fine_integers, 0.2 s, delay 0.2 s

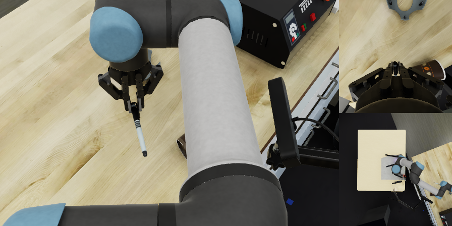R 647 -215 104, -16 5 -99, -31 -95 0, 14. Camera 145 0 773, 52 -31 -79, -51 -86 1
64689,-21498,10433,-30662,4898,2630,1359

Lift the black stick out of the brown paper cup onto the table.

64592,-13973,5527,-30559,4872,2928,0
